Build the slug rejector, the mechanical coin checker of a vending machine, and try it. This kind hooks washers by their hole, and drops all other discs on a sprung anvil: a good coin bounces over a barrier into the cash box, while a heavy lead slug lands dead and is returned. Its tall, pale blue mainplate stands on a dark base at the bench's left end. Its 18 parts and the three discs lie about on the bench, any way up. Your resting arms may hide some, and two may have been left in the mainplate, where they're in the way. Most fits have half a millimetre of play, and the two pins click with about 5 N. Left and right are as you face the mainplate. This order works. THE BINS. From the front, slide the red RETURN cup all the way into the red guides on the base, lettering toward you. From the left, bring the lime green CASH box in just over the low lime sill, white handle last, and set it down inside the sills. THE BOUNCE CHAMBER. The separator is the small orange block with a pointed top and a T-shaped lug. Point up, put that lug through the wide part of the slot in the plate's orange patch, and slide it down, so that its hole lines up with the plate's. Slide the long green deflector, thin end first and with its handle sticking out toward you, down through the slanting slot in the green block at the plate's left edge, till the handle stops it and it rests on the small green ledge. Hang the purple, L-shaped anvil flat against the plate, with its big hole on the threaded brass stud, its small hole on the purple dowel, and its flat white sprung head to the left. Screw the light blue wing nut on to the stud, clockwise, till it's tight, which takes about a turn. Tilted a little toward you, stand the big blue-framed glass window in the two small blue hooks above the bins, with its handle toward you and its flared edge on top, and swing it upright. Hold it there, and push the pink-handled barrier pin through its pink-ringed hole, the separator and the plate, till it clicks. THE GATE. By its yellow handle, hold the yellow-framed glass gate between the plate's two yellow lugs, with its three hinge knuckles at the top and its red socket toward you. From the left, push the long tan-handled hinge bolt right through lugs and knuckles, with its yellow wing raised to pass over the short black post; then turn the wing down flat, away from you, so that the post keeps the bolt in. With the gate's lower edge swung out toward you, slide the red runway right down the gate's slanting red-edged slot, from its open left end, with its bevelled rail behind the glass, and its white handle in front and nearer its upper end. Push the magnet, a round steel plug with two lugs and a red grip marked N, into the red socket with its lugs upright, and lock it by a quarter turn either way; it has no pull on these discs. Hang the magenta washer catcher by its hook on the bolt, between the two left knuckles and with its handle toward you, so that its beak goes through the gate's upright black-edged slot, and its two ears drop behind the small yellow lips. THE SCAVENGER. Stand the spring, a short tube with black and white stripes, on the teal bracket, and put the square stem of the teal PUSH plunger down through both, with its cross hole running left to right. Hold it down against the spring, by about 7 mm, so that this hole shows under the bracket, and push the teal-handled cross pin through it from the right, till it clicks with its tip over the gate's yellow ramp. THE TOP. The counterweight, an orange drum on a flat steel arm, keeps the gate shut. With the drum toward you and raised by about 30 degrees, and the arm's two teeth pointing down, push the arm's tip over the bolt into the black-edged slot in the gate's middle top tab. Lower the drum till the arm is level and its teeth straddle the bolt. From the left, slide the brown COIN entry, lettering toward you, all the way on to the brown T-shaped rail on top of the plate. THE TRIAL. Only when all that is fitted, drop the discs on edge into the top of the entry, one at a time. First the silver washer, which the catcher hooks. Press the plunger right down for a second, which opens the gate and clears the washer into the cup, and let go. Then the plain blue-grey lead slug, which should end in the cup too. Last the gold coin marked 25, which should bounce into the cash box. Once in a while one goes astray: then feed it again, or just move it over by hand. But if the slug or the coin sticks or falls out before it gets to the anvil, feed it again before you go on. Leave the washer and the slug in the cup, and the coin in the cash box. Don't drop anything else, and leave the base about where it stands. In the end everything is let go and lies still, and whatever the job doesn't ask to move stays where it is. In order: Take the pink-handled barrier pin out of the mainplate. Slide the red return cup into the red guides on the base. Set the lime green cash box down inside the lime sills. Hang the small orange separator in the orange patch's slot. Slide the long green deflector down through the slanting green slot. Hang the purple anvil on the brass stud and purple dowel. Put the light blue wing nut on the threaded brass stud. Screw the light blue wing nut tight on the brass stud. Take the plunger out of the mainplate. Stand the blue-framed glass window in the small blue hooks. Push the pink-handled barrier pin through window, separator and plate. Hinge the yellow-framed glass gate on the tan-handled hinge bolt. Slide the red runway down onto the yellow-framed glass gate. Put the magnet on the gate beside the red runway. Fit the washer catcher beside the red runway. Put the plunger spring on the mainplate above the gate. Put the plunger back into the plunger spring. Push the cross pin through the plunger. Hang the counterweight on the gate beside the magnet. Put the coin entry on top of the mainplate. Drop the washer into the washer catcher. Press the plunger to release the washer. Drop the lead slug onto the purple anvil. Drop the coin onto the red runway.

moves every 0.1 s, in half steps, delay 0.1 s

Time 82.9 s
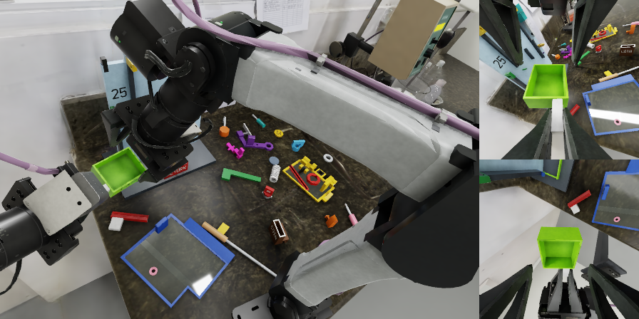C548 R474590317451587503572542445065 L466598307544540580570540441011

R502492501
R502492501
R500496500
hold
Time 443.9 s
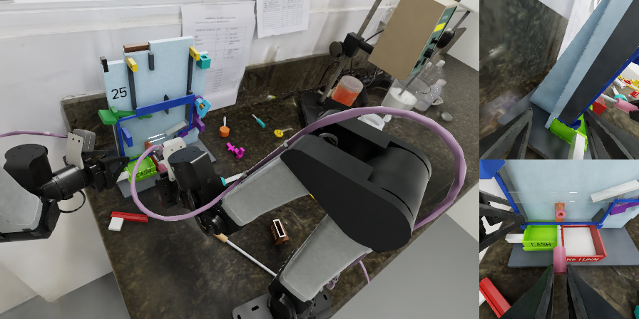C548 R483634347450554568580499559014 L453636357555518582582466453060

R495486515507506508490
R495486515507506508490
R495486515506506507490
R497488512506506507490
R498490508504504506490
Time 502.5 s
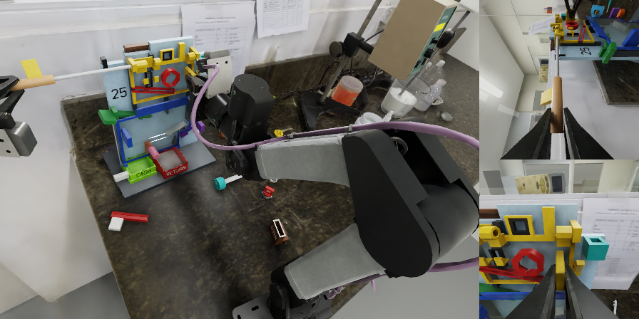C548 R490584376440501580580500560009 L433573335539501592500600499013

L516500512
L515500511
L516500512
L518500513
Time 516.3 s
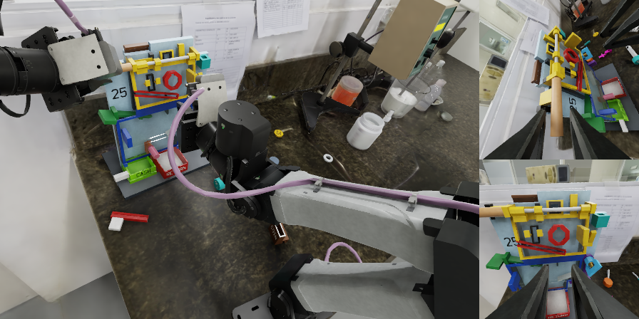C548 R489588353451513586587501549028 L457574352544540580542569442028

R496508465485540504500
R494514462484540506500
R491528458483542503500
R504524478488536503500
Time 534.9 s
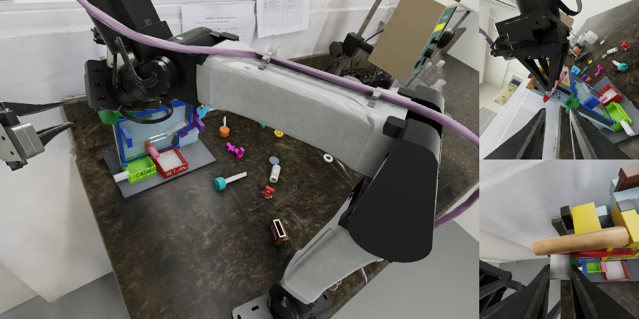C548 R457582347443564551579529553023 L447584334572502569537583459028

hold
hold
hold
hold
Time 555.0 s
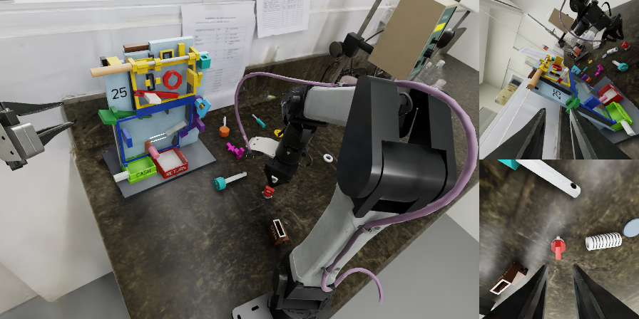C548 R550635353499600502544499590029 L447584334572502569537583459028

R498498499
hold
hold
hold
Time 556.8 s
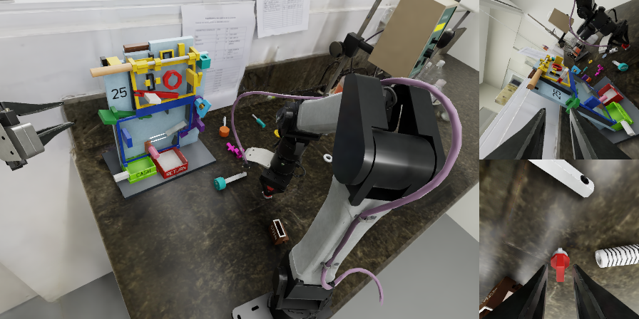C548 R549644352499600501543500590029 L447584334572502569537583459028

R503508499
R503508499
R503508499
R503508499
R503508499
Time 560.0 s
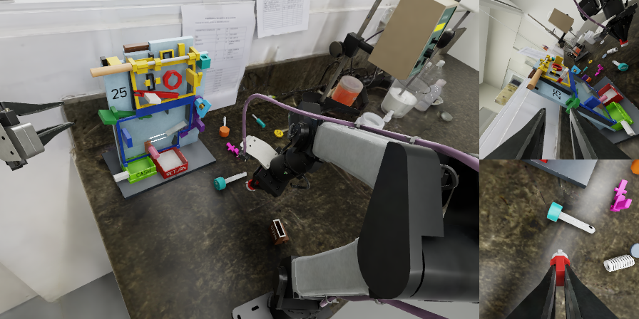C548 R533628345463589528552495585009 L447584334572502569537583459028

R419416517536510555492
R419410522536510555492
R422404525538510555492
R424396531539510554492
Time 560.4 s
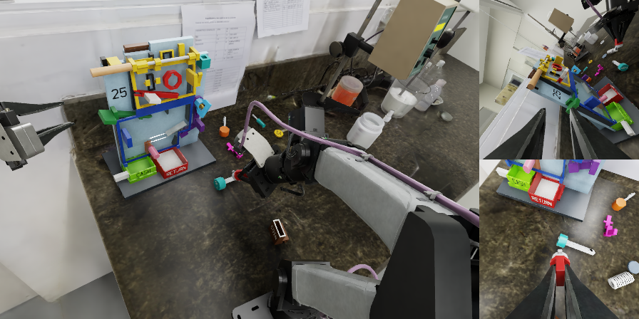C548 R523620345447574543557494582009 L447584334572502569537583459028

R426390531541510554492
R427384534543510555492
R430380536543510555492
R434376537542510553492
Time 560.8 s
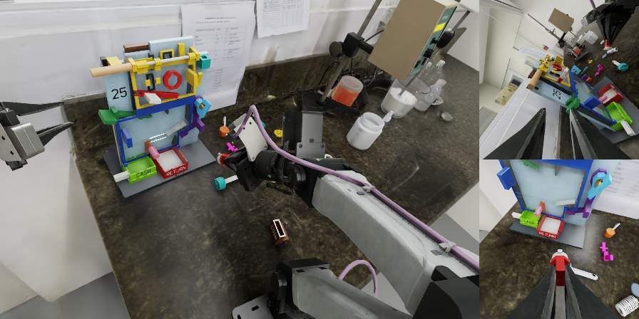C548 R512609347435551556562495578009 L447584334572502569537583459028

R440372538542510551492
R445370538542512551492
R449370538545512550492
R451368539543512549492
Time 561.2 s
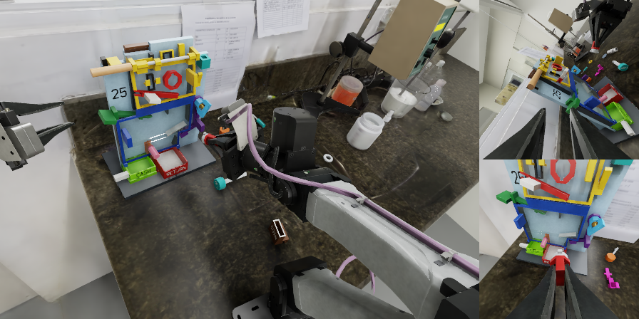C548 R504600350429533562565497576009 L447584334572502569537583459028

R455368539543512549492
R456370537540510547492
R459374531539508545492
R462394533533506538492
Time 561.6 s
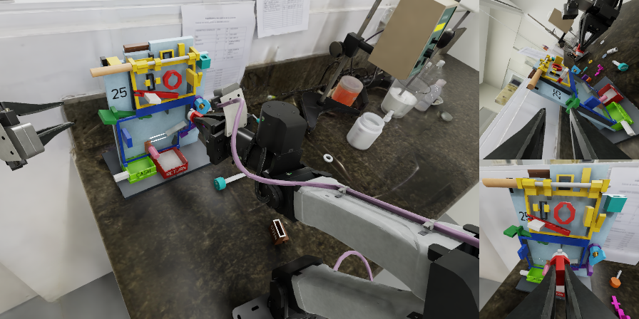C548 R496591354427516567567499574009 L447584334572502569537583459028

R467408533529504531492
R475414530527504528492
R480418524525502523492
R483422518524502520492
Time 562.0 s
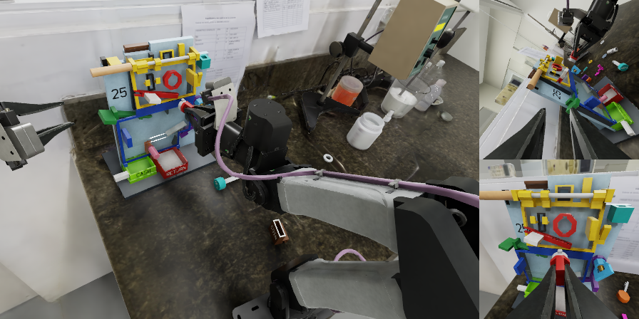C548 R491591358427510568568500573009 L447584334572502569537583459028

R484430515520502518492
R485438513517500515492
R487442514516500514492
R486442516516500514492
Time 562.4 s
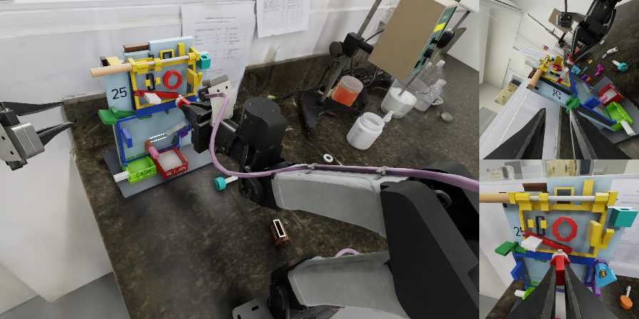C548 R490591360427509568568500573009 L447584334572502569537583459028

R487444514516500514492
R489442510516500514492
R490436507517500515492
R491432505517500515492
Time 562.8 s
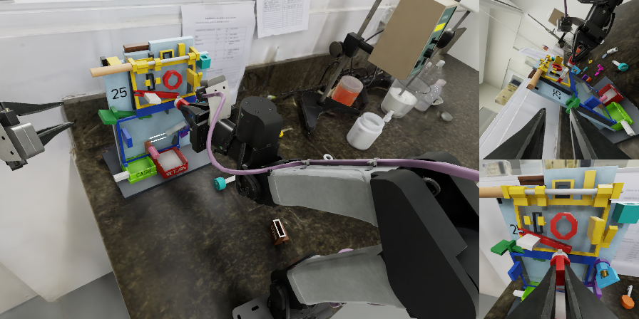C548 R489592361427510568568500573009 L447584334572502569537583459028

R491432505517500515492
R493434506517500515492
R493434506517500515492
R494442504516500514492
R497458501511500510492
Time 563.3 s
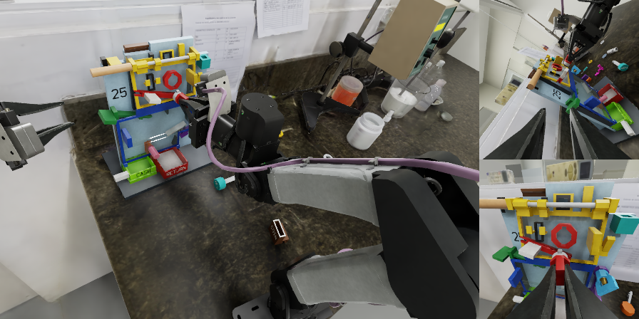C548 R488586362427503568568500573009 L447584334572502569537583459028

R500476500506500505492
R502488501
R503494499
hold
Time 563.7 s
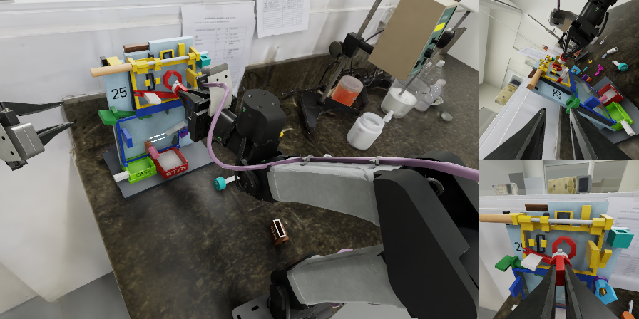C548 R488584362427501568568499573009 L447584334572502569537583459028

hold
hold
R500504500
R500504500
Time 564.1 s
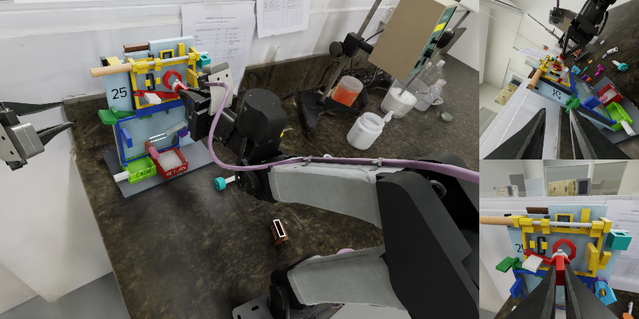C548 R488584362427500568568499573009 L447584334572502569537583459028

R500504500
R500504500
R500504500
R500504500
hold
R500504500
hold
R500504500
hold
R497504505
R493506510496500498492
R492506512
R491504514
R490508513
R490508511
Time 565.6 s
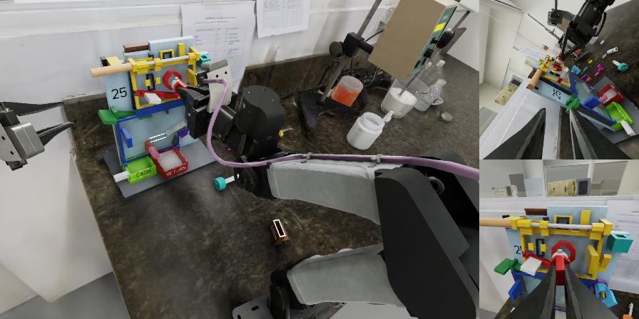C548 R487583363427500568568499573009 L447584334572502569537583459028

R494508508
R496508505
R496508503
R496508503
R495508502
R496506503
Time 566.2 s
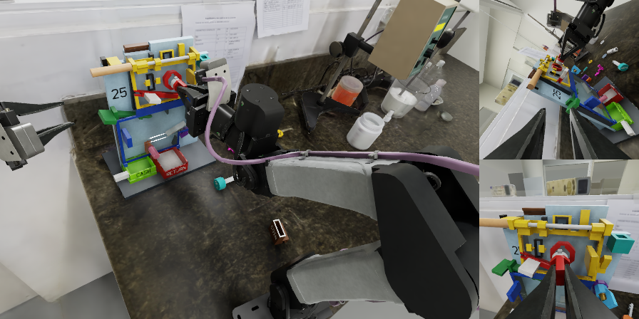C548 R487584364427501569569500573009 L447584334572502569537583459028

R496504503
hold
hold
hold
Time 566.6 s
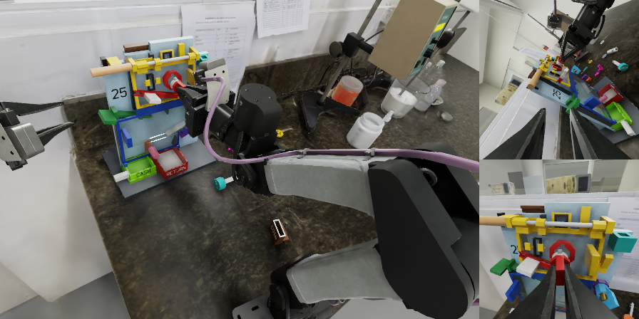C548 R487584364427502569569500573009 L447584334572502569537583459028

hold
R495498502
R490498507
R489496510
R491500514
R493500514
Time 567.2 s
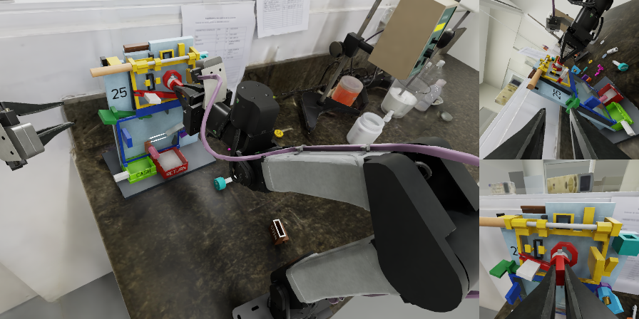C548 R485584365427502568568500573009 L447584334572502569537583459028

R497500512
R499498506
R501494503
R502494501
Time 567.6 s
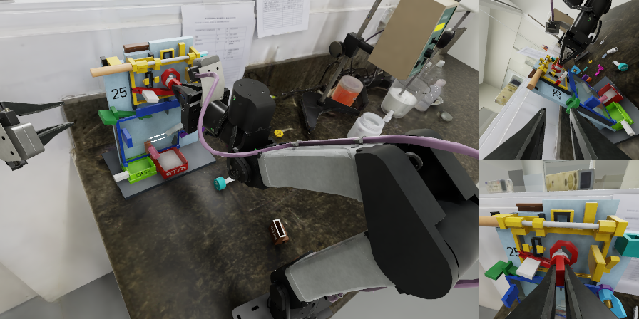C548 R484585366427503568568500573009 L447584334572502569537583459028

R502494501
R502494501
R502494501
R502496501
hold
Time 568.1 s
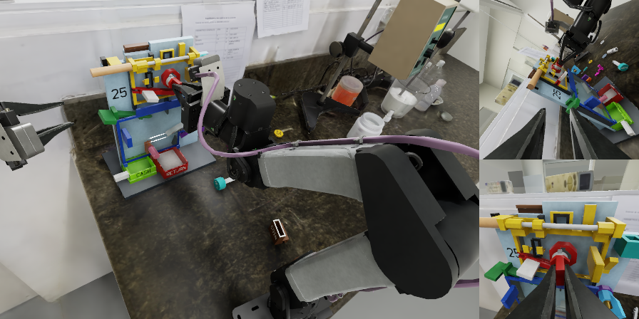C548 R484584367427502568568500573009 L447584334572502569537583459028

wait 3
R504502502
R505502503
R505502504
R505502504
R505502503
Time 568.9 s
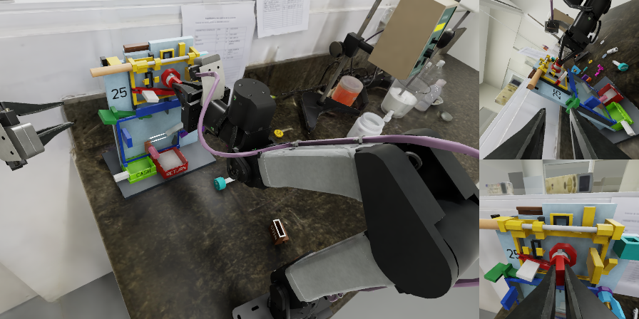C548 R484584367427501568568500573009 L447584334572502569537583459028

R508502506
R508502506
R505502503
hold
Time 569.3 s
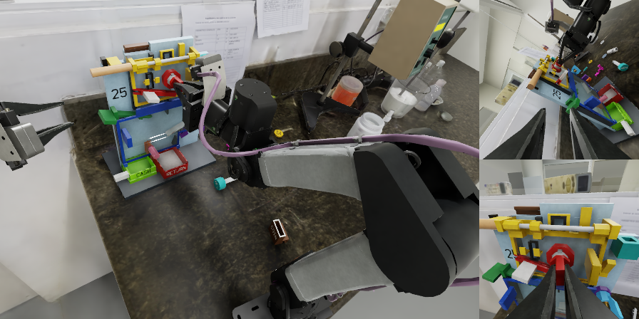C548 R485584367427501568568500573009 L447584334572502569537583459028

R504502502
R504502502
hold
hold
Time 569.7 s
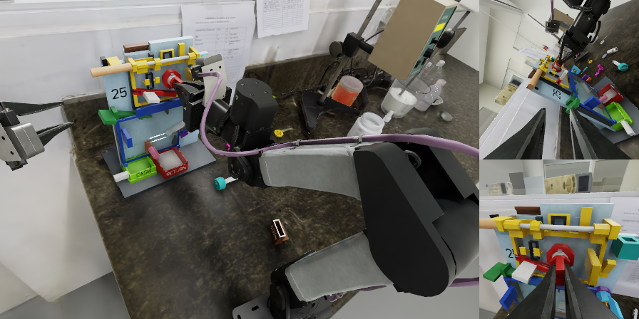C548 R485584367426501568568500574009 L447584334572502569537583459028

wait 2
R503502504
R504502506
R501502507
R500502509
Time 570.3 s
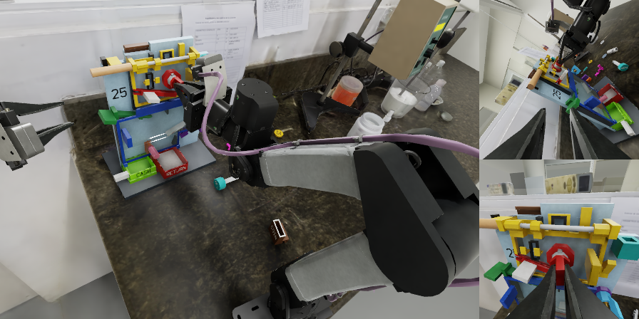C548 R485584367426501567567500574009 L447584334572502569537583459028

R499502511
R499502511
R498502508500512500492
R497502505497522501492
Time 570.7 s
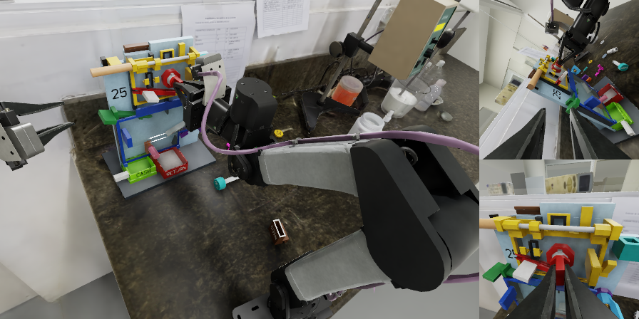C548 R484584368427501568568500573009 L447584334572502569537583459028

R495502506497532501492
R498502508497538501492
R498502508497530501492
R499502511500520500492
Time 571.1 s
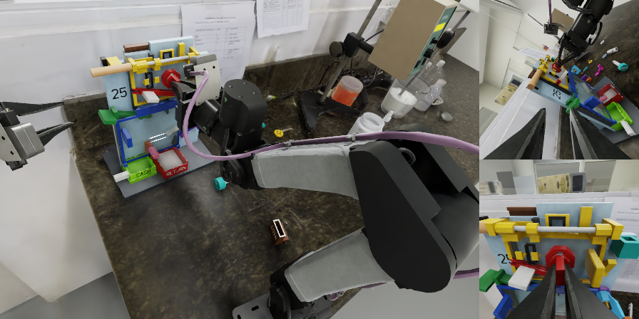C548 R483584368436501577577500564009 L447584334572502569537583459028

R500500509500512500492
R498500508500508500492
R500500504498506499492
R502500505498506499492
